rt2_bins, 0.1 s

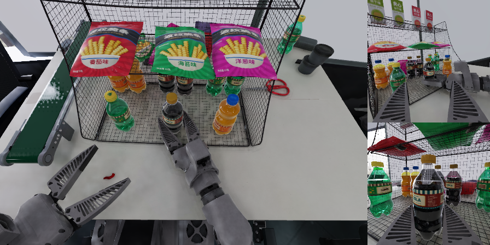R 614 -92 43, 90 42 -7, 42 -91 0, 69. L 434 37 123, 77 -63 -7, -63 -77 -1, 105. Camera 316 -129 494, 53 0 -85, 1 -100 0

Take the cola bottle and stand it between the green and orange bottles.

0 128 128 128 128 128 128 130 128 128 128 128 128 128 29
